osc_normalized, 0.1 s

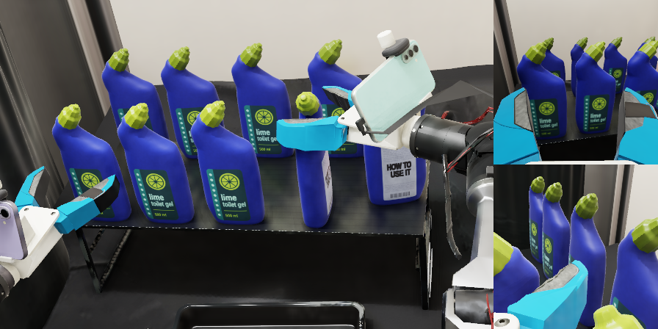R 630 -88 338, 60 80 -6, 80 -60 -2, 100. L 497 230 334, 97 -25 1, -25 -97 -1, 111. Camera -268 -199 883, 80 19 -57, 12 -98 -16

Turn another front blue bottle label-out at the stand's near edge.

[0.014, -0.020, -0.001, -0.009, 0.022, -0.108, -0.44, 0.000, 0.000, 0.000, 0.000, 0.000, 0.000, -0.56]
